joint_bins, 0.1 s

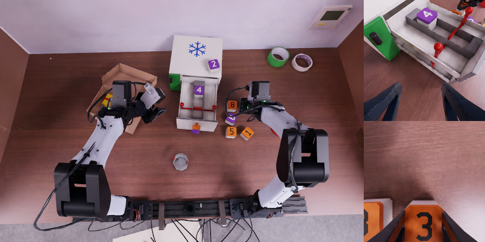R joints -2 106 60 -15 3 5, 425 -269 41, 48 -7 -87, -13 -99 1, 40. L joints -5 93 60 -21 39 41, 383 111 151, 41 -67 -62, -86 -52 0, 48. Camera 29 34 894, 36 -1 -93, -2 -100 0

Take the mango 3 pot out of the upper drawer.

128 128 128 128 128 128 55 128 128 128 128 128 128 129
